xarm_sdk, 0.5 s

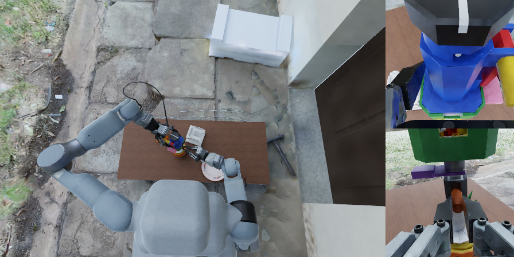R 344 31 328, 39 90 -22, 92 -39 1, 13. L 345 61 456, -33 -71 -62, -91 41 1, 74. Camera 70 -38 1529, 31 1 -95, 3 -100 0
right.set_servo_cartesian([343.5, 31.0, 328.3, 177.9, -77.5, 68.9])
right.set_gripper_position(105)
left.set_servo_cartesian([345.2, 61.1, 456.3, 179.2, -51.7, -113.7])
left.set_gripper_position(618)

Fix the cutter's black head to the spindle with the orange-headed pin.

right.set_servo_cartesian([343.7, 30.8, 328.3, 177.9, -77.5, 68.8])
right.set_gripper_position(0)
left.set_servo_cartesian([345.8, 60.3, 470.5, 178.6, -52.2, -112.6])
left.set_gripper_position(502)
